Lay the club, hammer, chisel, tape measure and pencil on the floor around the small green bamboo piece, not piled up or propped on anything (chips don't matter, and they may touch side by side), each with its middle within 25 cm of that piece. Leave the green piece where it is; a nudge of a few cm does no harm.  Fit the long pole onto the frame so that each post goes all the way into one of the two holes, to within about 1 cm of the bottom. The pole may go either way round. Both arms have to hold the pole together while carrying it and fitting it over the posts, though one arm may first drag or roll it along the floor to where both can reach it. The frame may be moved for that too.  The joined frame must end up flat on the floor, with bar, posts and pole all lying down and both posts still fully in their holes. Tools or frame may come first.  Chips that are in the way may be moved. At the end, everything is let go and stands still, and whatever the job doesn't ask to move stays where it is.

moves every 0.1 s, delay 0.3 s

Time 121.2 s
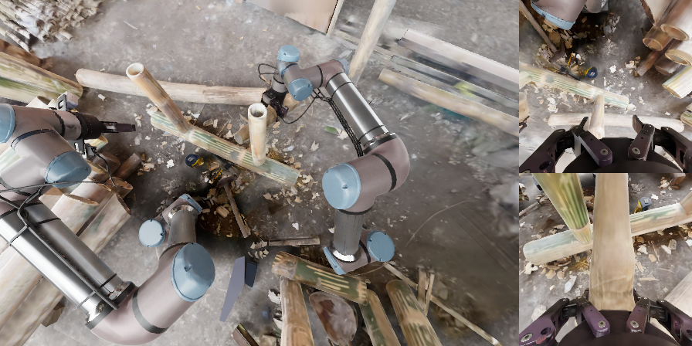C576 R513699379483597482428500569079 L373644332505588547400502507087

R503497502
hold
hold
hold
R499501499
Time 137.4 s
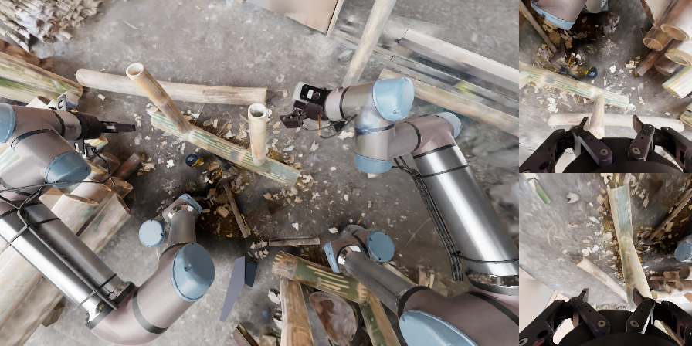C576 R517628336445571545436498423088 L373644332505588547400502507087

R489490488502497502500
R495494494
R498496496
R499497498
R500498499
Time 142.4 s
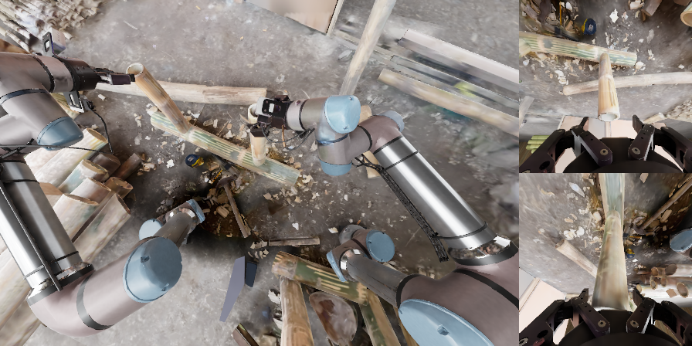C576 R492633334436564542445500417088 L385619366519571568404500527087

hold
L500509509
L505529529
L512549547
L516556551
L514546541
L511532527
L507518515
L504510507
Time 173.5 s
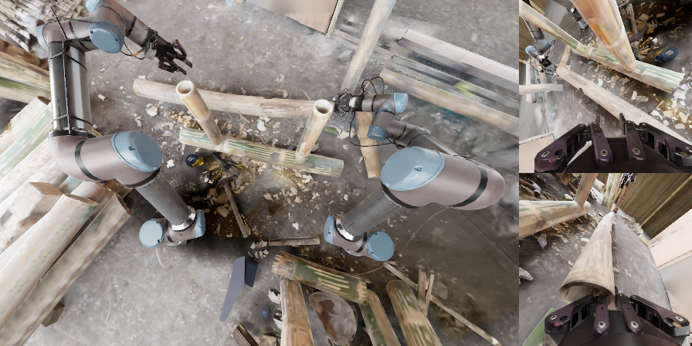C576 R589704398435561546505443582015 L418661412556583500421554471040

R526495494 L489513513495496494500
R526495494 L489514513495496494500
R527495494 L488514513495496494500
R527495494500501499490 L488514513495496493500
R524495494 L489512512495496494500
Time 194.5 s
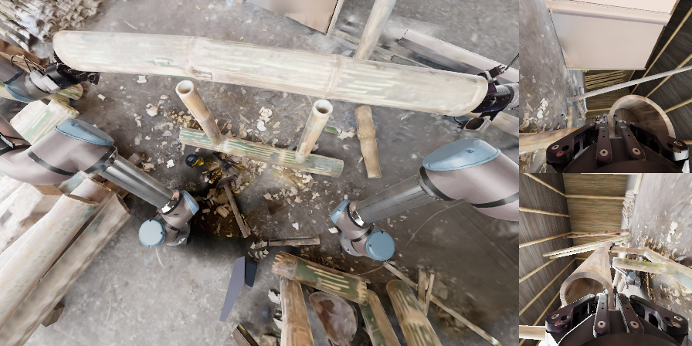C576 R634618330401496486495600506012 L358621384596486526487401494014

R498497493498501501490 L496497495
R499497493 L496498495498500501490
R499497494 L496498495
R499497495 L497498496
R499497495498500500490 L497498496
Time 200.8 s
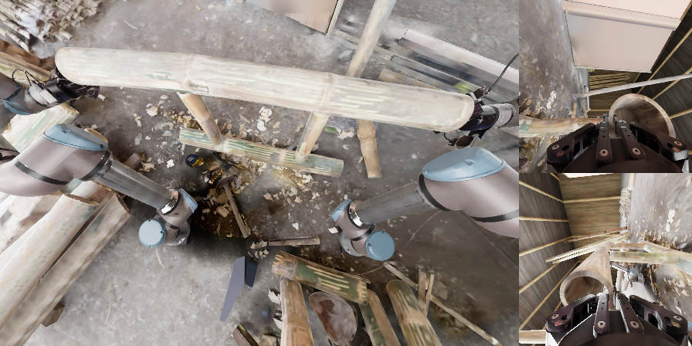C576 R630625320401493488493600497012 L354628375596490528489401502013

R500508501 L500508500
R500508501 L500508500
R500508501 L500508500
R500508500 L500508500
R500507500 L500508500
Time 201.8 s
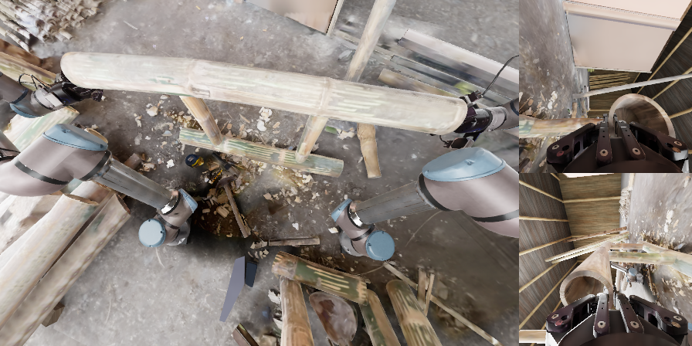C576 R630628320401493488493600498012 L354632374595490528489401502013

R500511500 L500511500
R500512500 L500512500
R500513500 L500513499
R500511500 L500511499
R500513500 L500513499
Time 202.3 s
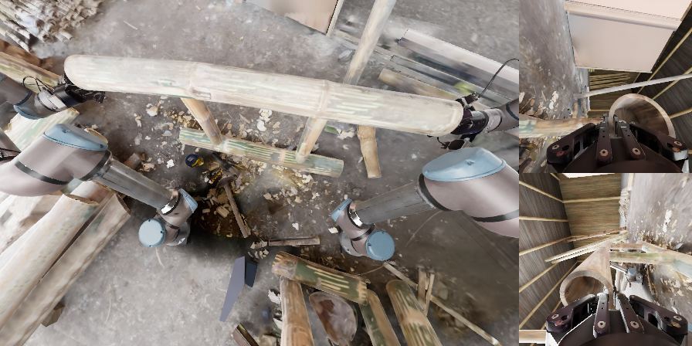C576 R630631319401493488493600498012 L354635374595490528489401502013

R500514500 L500514499
R500512500 L500511500
R500513501 L500512500
R500514501 L500513500
R500512501 L500512500
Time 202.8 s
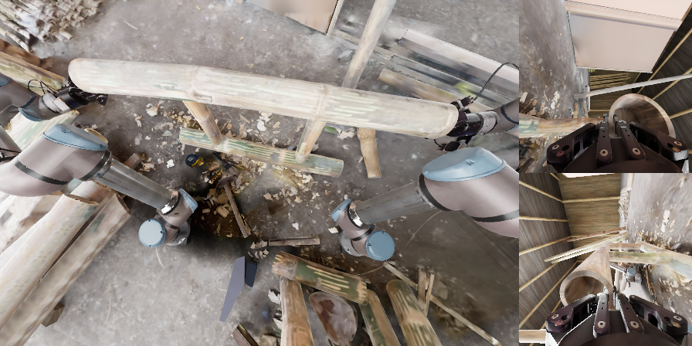C576 R630634319401493488493600498012 L354638374595490528489401502013

R500512501 L500513500
R500512501 L500513499
R500512501 L500512499
R501512500 L500512499
R501512500 L500511499
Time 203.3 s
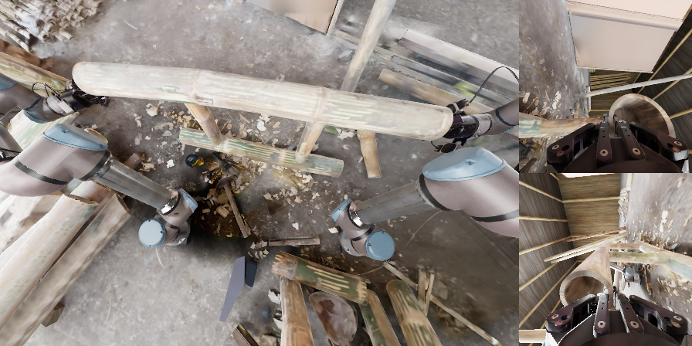C576 R630638319401493488493600498012 L354642374595490528489401502013

R501511500 L500511499
R501510500 L500510500
R500509501 L500509500
R500509501 L500509500
R500509501 L500508500
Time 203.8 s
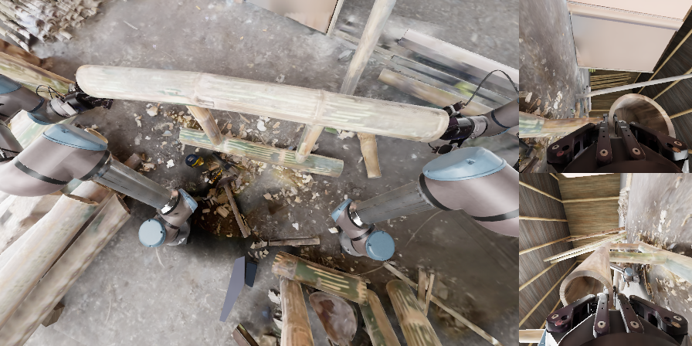C576 R630641319401493488493600498012 L354644374595490528489401502013

R500508501 L500508500
R501507501 L500507500
R501506501 L500506500
R501506501 L500506500
R501506501 L500506500
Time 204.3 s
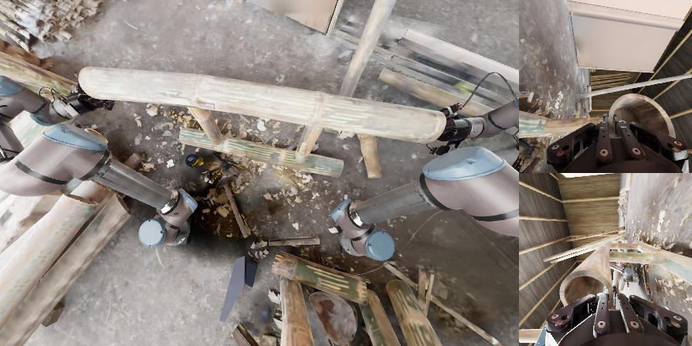C576 R629643319401493488493600498011 L354646374595490528489401502013

R501507501 L500507500
R501507500 L500507500
R501507500 L500507500
R500500500 L500500500
hold
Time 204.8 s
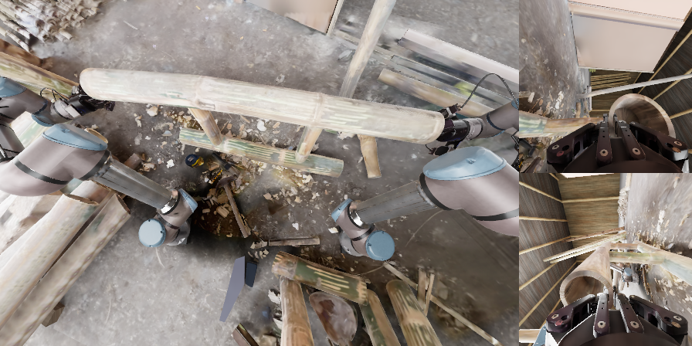C576 R629643319401493488493600498012 L354647374595490528489401502013

hold
hold
hold
hold
hold
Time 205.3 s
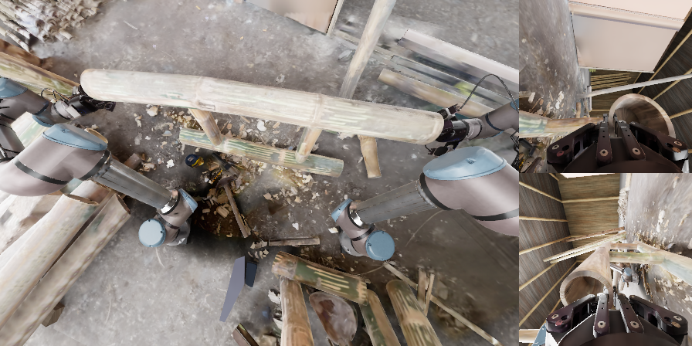C576 R629644319401493488493600498011 L354648374595490528489401502013

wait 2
R500501500 L500502500
R500502500 L500504500
R500503500 L500505500
R500504500 L500506500
R500504500 L500506500
R500504500 L500506500
R500505500 L500506500
R500505501 L500506500
R500505501 L500506500
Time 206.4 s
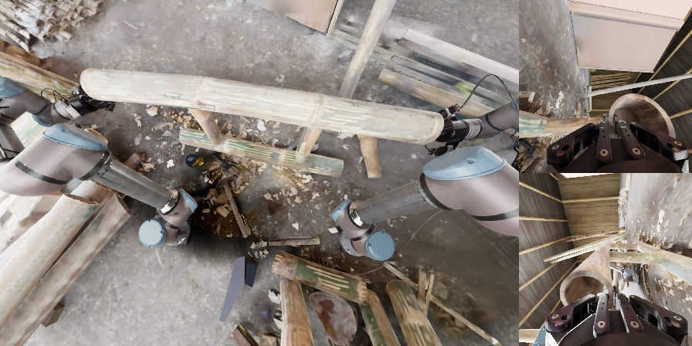C576 R629644319401493488493600498012 L354648374595490528489401502013

R500500500 L500500500
hold
L500499500
hold
R500500500500500500529 L500499500500500500527
R500500500500500500529 L500499500500500500527
R500500500500500500529 L500500500500500500527
R500500500500500500529 L500500500500500500527
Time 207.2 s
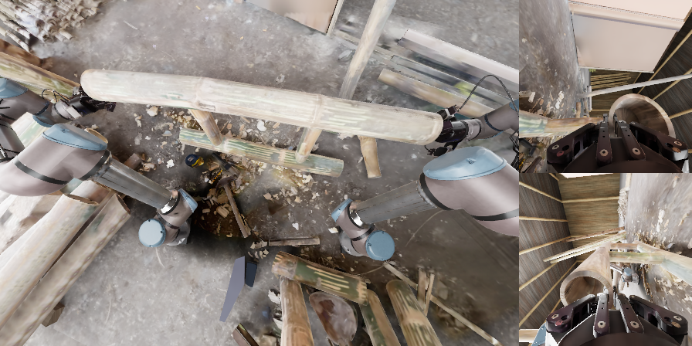C576 R629644319401493488493600498012 L354648374595490528489401502013

R500501501500500500520 L500501500500500500518
R500501501500500500505
hold
hold
hold
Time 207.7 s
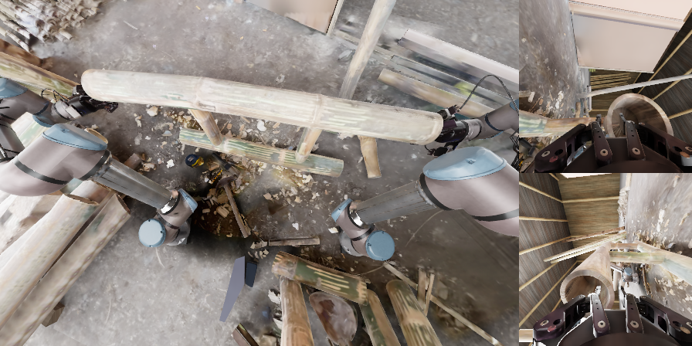C576 R629644318401493488493600498041 L354648374595490528488401502040

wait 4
R506501499 L494500502
R512501498 L488501503
R518501497 L483502504
R522501496 L479503504
R524501495 L477503505
R525501495 L476503505
R525502495 L476503505
R525502495 L476503505
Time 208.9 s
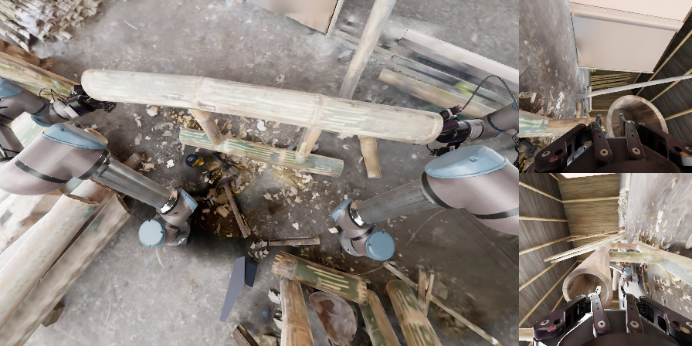C576 R633645318401493488493600498040 L350648374595490528489401502040

R521507496501501498500 L478507502501499502500
R518511497502502497500 L481511499502499503500
R515516498502503495500 L483515497502498505500
R514520499503504494500 L484518495503497505500
R513521499503504494500 L485519494503497506500
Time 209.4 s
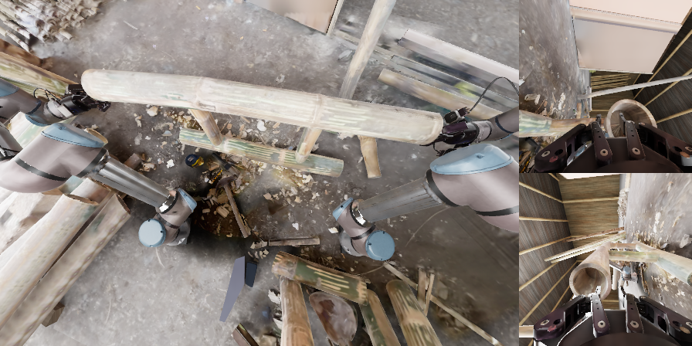C576 R640646317401493488493600498040 L344649375595490528489401502040

R509517499502503495500 L489515495503498505500
R505517499502503495500 L494514494503498505500
R500518500503504494500 L498515493503497506500
R497520500503504494500 L501517491503497506500
R496522501504505493500 L502518490503496507500
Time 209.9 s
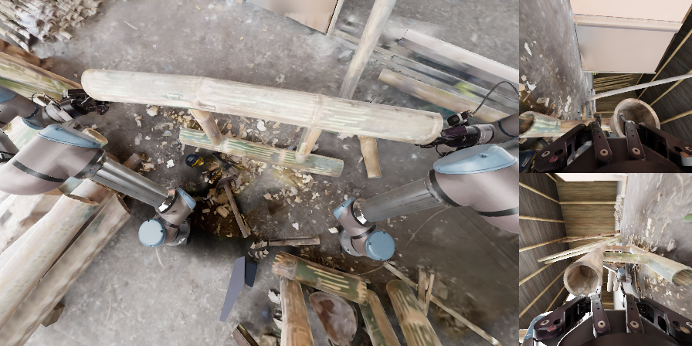C576 R644651317400499491499600501040 L339654374595494530494400499040

R495523501504505493500 L503519490504496508500
R494524501504505492500 L504519490504496508500
R494524501504505492500 L504520490504496508500
R495518500503504494500 L503515492503497506500
R495518500503504494500 L504514493503497506500
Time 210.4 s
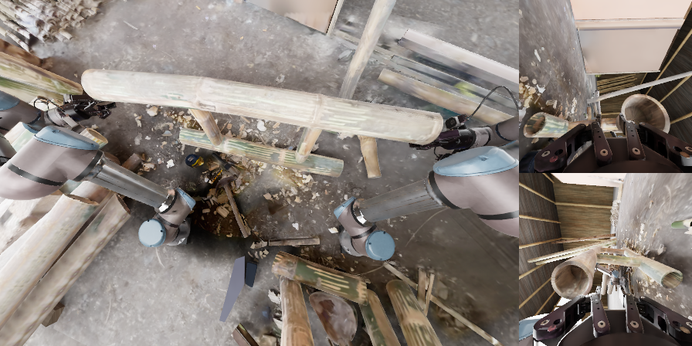C576 R643658317400506496506600505040 L339660371594500534501400495040

R494518500503504494500 L506513493503497506500
R492519500503504493500 L507514493503497507500
R491521500503504493500 L508515493504497507500
R490522500503504493500 L509515493504497508500
R490522500503504492500 L509516493504497508500
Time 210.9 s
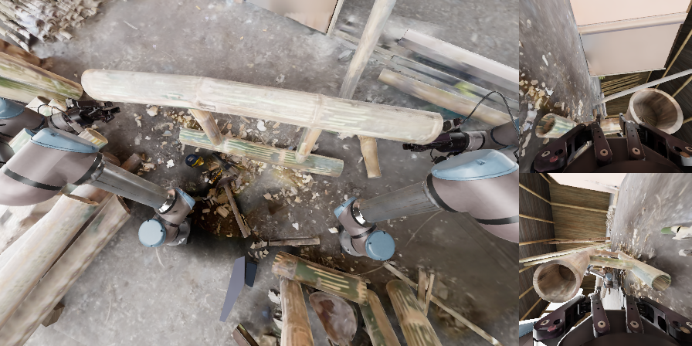C576 R641664318401513500513599507040 L341665369593505537508401492040

R490522501504505492500 L509516493504497508500
R493517500503504494500 L507512495503497506500
R491517500503504494500 L509511495503497506517
R490517500503504494500 L511510496503497506517
R488518499503504493500 L513510496503497507517
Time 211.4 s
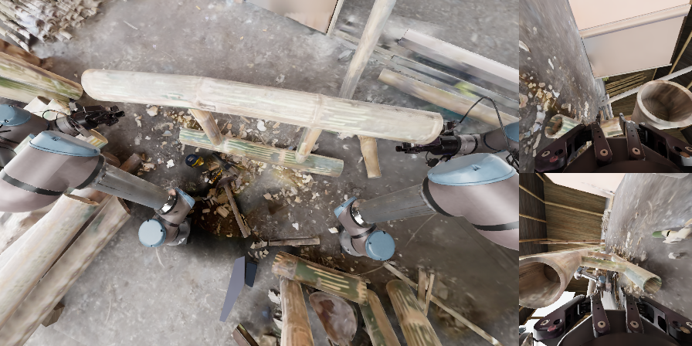C576 R638671318402520505521597510040 L343670367591511540517402488040

R487519499503504493500 L514510496504497507517
R486519499504504493500 L515510496504497508500
R486520499504504493500 L515510496504497508500
R485520499504504493500 L515510497504497508500
R488516499503504494500 L513508497503497506500
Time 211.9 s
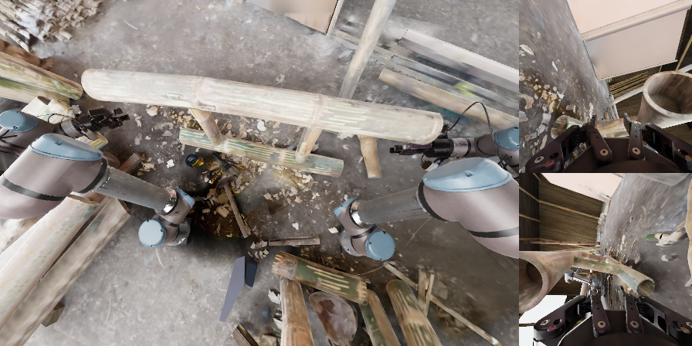C576 R635676318404526509527596512040 L346672366589515543523404486057

R486515499503504493529 L515507498503498506531
R485515499503504493529 L516506498503498506531
R484515499503504493529 L518505498504498507531
R482516499503504493529 L520505499504498507531
R481516499503503493517 L521505499504497507518
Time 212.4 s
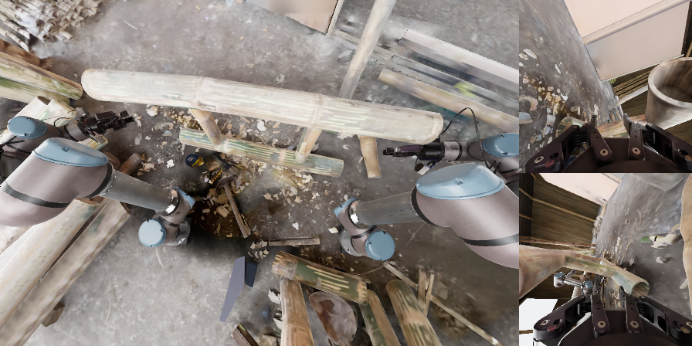C576 R631682318407533514535593514040 L351675364586520546531406483057

R481516499503503493500 L521505499504497507500
R481516499503503493500 L521505499504497508500
R483514499503503493500 L519504499503498507500
R482513499503504493519 L520503499503498507500
R481512499503504493519 L521501499504498507500
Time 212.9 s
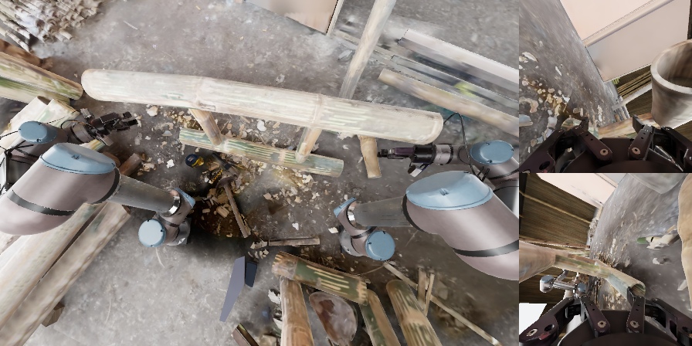C576 R626686318409538518541590516069 L356677364584524549537409481088

R479512498504504493519 L522500499504498507500
R478512498504504493519 L523500498504498507500
R478512498504504493507 L523500498504498507500
R478512498504503493500 L524500498504497507500
R478511498504503493500 L524500499504497507500
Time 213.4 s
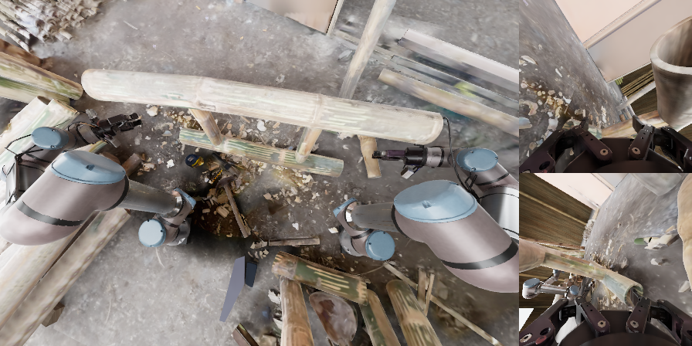C576 R621690318413544523548586517084 L362678363581528552544413478088

R479510499503503493500 L522499499504498507500
R479509499503503493500 L522498499504498507500
R478508499503503493500 L523497498504498507500
R477507498503504493500 L523497498504498507500
R476507498504504493500 L524496497504498507500
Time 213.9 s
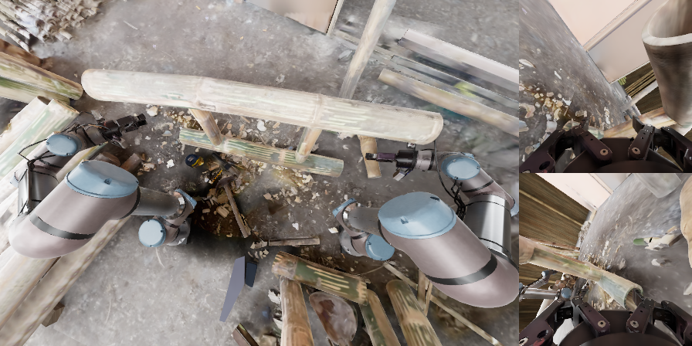C576 R614694318418550528556581518088 L369678363577532556552418476088

R476506498504504493500 L524496497504498507500
R476506498504504493500 L525496497504498507500
R476506498504503493500 L525496497504498507500
R478506498503503493500 L522496498504498507500
R478504499503503493500 L522495497504498507500
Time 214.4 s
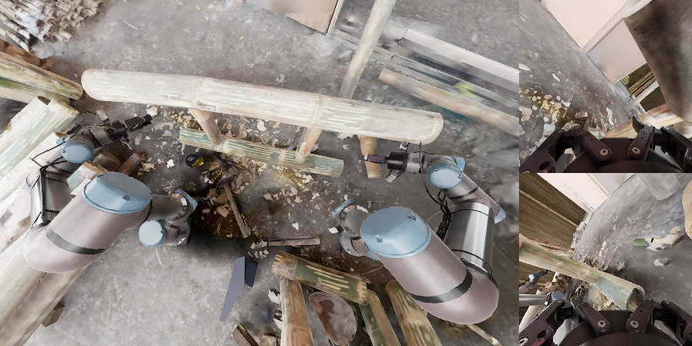C576 R608696317422554532561577519088 L375677362573535558557422474088

R478503499504503493500 L522494497505498507500
R477502499504503493500 L523494496505498507500
R476501499504503493500 L523494495505498507500
R475500498504503493500 L524493495505498507500
R475500498504504493500 L524493495505498507500
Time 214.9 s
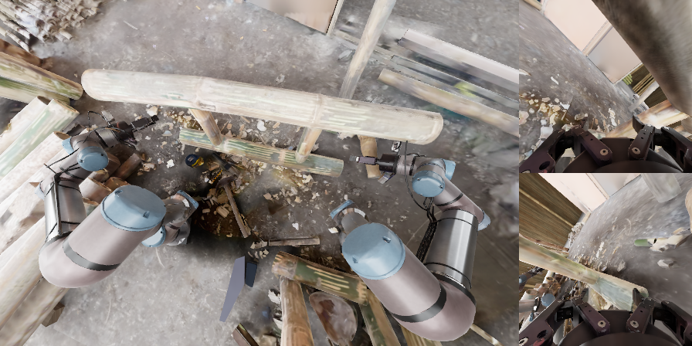C576 R601697317428558537567571520088 L382676361569538561564428472088

R475500498505504493500 L524493495505499507500
R479500499504503494500 L520494496504499506500
R479499499504503494500 L519494495504499506500
R479497499504503493500 L519494494505499506500
R478495499505503493500 L520494494505499507500
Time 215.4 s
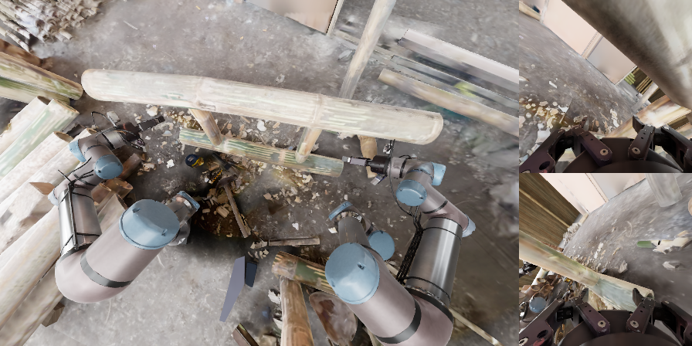C576 R594698317434562542573565520088 L389674359565539565569434470088

R477494499505503493500 L521494493506498507500
R477494499505503493500 L521494493506498507500
R477493500505503493500 L522493493506498507500
R477493500505503492500 L522493493506498507500
R482495499504503494500 L517495494504499506500
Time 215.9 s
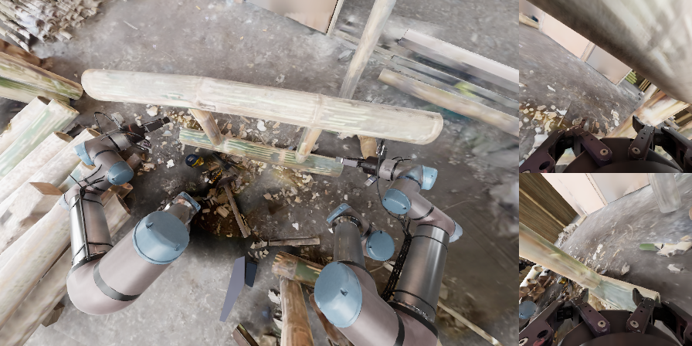C576 R587696317440565547579558521088 L395672358561540568574441468088

R483494499504503494500 L516495494504499506500
R483492500505503494500 L516495494505499506500
R482491500505503494500 L517495493505499506500
R480489500506503493500 L518495493506499507500
R480488500506503493500 L519495493506499507500
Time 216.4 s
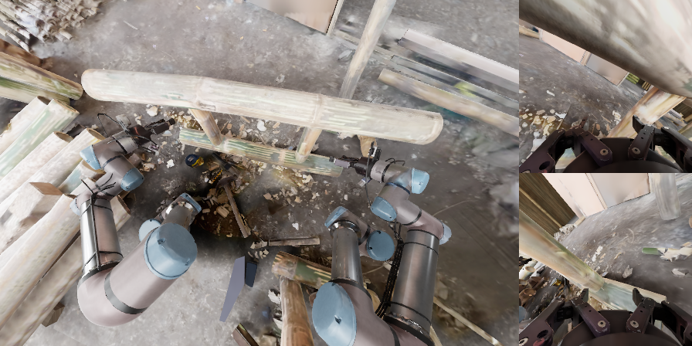C576 R582694317445566551583552521088 L400671356558541571578447466088

R479488500506503493500 L519495492506499507500
R481488500506503493500 L518495493506499507500
R481487501507503493500 L518496493506498507500
R482487501507503493500 L518496493507498507500
R482486501507503493500 L519497493507498507500
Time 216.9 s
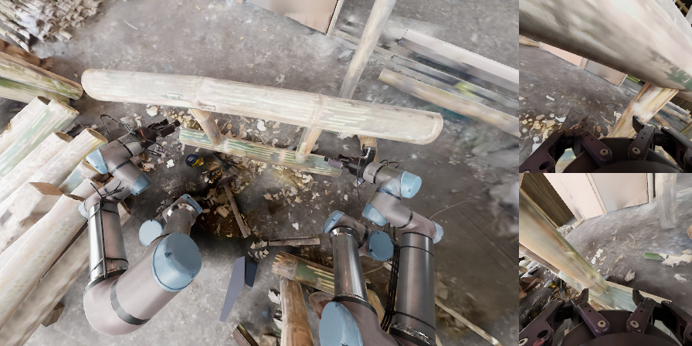C576 R576691317452567557587545521088 L405669354554540574582455465088

R482485501508503494500 L519497493508498507500
R482484501508503494500 L519497493508499507500
R483484502508503494500 L519497493508499507500
R486487501506503495500 L515498494506499506500
R487486502507503495500 L516499495507499506500
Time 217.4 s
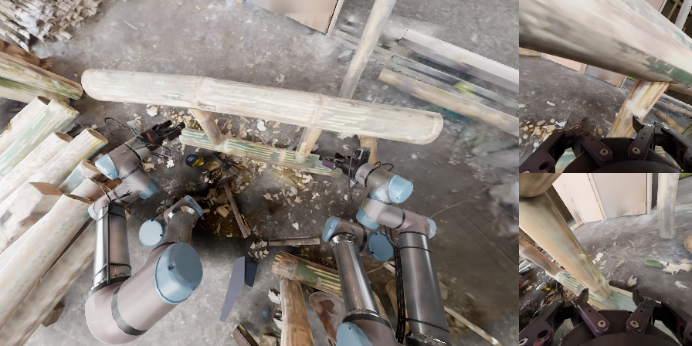C576 R570686318459565563591536522088 L411668351549538578586465463088

R487484502508503494500 L517500495507499506500
R486483503509503494500 L519501496508498507500
R485482503510503493500 L520501496509498507500
R485481503511503493500 L521501495509498508500
R488484502509503495500 L517501496508499506500
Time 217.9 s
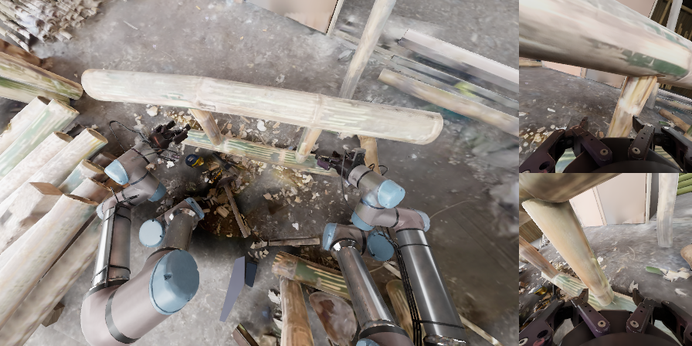C576 R566683318464563569593530522088 L416668350546536581588473462088

R489485502510503495500 L518502497508499506500
R489486502510503495500 L518503497509498506500
R488485503511503495500 L520504498510498507500
R488485503512503495500 L522505498511498508500
R489486503512503495500 L521504498510498507500
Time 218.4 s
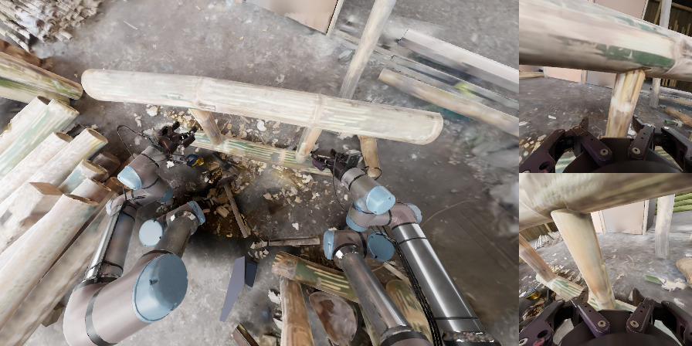C576 R561678319470558576595521522088 L422668349542531585591483462088

R490488502512503496500 L520505502508498506500
R490490502512503496500 L518505507507499505500
R490491502512503497500 L518506511506499504500
R491493501512503497500 L517506514506499504500
R491493501512503497500 L517506516505499504500
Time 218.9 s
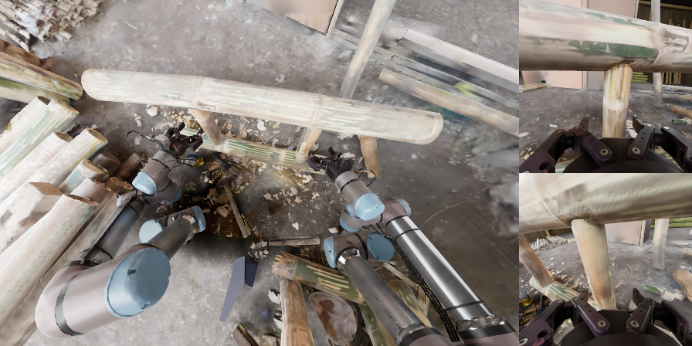C576 R558673320475549584597513521088 L428670348538525589592494462088

R493495501510502497500 L514505513504499503500
R494497500509502498500 L512505515503499502500
R495498500508502498500 L511505517
R495499500508502498500 L510505520
R495499500508502498500 L510505522
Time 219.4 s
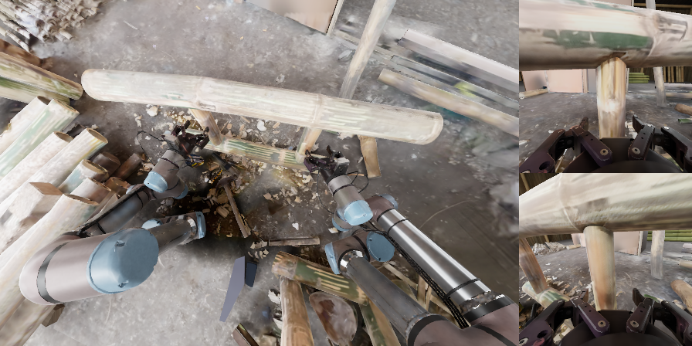C576 R555671321479540589598508520088 L432671352536522591593499463088

R495499500508502498500 L510505523
R495499500508503498500 L510505523
R495499500508503498500 L509505523
R496499500507502499500 L509505521
R495500506508502499500 L507503516
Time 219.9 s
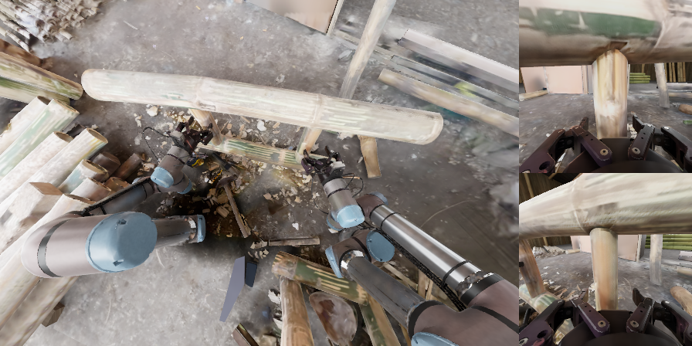C576 R553671321481533592598504519088 L435673357535521591593500464088

R494501512508502499500 L505502511
R493502517508502499500 L503501506
R493503519508502499500 L502500504
R494503516506502499500 L501500502
R495503516505502499500
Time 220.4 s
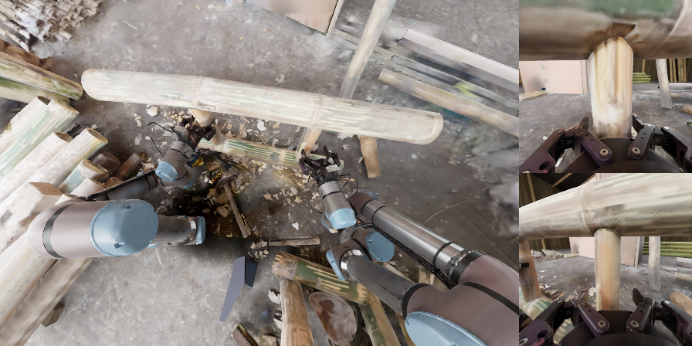C576 R551671322484526595599501517088 L437674363535521591593500464088

R496503516503501499500
R497503516
R498503516
R499502515
R499502514
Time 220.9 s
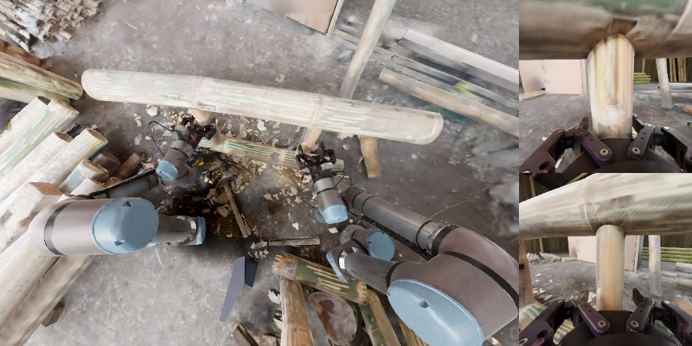C576 R549672328485520597599499515088 L437674364536521591593500464088

R499502513
R500502512
R500502511
R500501509
R500501508
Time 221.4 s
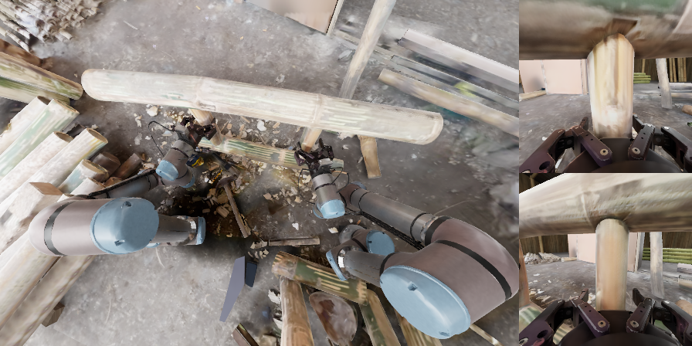C576 R548673332485520597599499515088 L437674364536521591593500464088

R500501508
R500501507
R500501507
R501500506
R501500505
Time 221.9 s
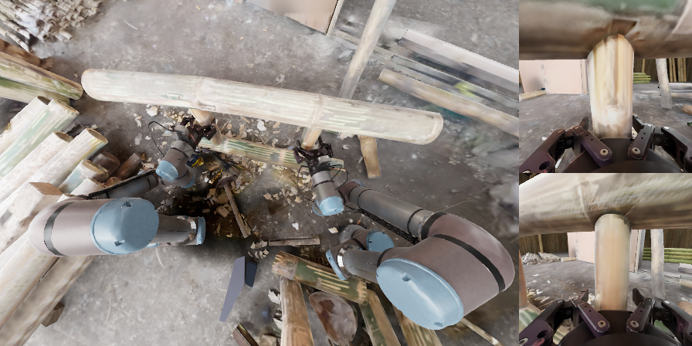C576 R548673334485520597599499515088 L437674363536521591593500464088

R501500505
R501500505
R501500505
R501500505
R500500505
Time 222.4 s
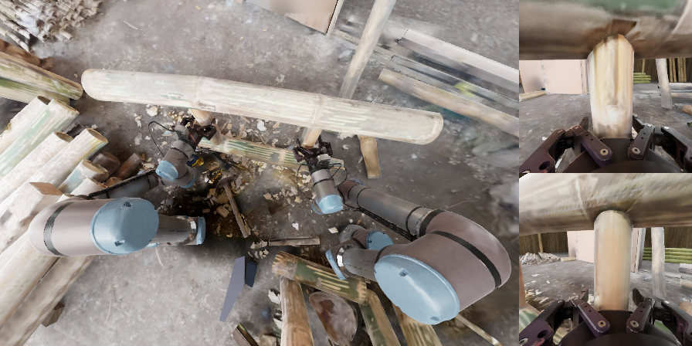C576 R548674336485520597599499515088 L437674363536521591593500464088

R500500505
R500500504
R501501504
R501501504
R501500503
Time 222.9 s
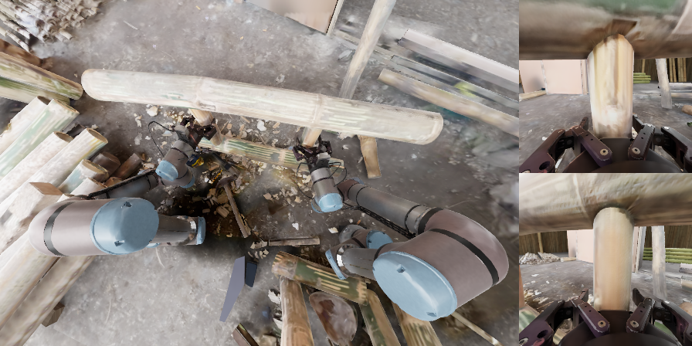C576 R548674337485520597599499515088 L437674363536521591593500464088

R501500503
R501500502
hold
hold
hold
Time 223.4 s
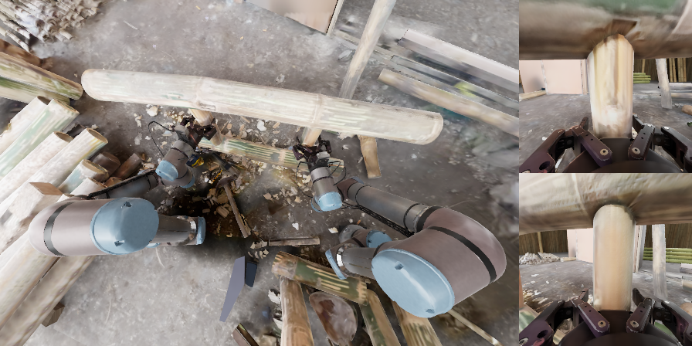C576 R548674338485520597599499515088 L437674363536521591593500464088

hold
R502499500 L502500499
R503499500 L504500498
R502499500500500500460 L504500498500501500460
R502499500500500500460 L504500499500501500460
R501500499500500500460 L503500499500500500460
L502500499
R500500499500500500460 L501500500500500500460
R502500499500501500460 L501500499500501500460
R502500499500501500460 L501500499500501500460
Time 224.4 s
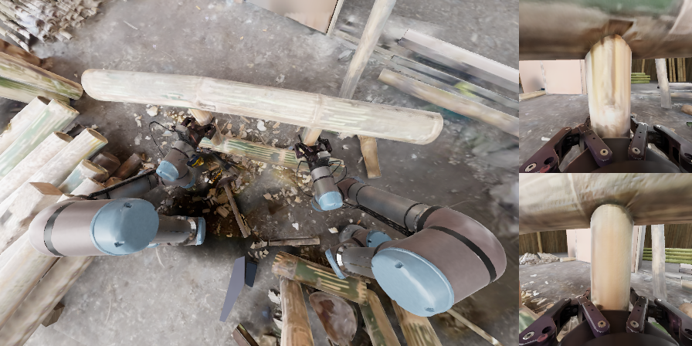C576 R548674339485520597599499515070 L438674363536521591593500464070

R502500499500501500460 L501500499500501500460
hold
hold
hold
hold
